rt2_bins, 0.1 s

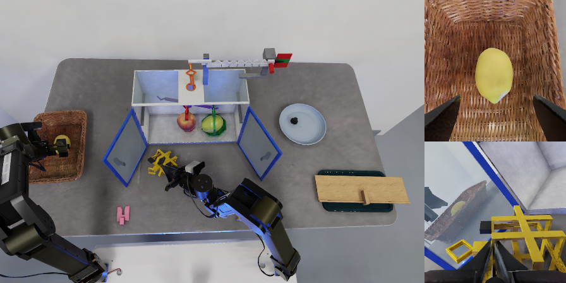R 331 97 81, 59 80 -14, 57 -53 -62, 3. L 403 487 105, 51 4 -86, 9 -100 1, 74. Camera 7 -18 1002, 42 -6 -91, -3 -100 5

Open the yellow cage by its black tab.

0 128 128 129 130 130 128 255 128 128 128 128 128 128 34
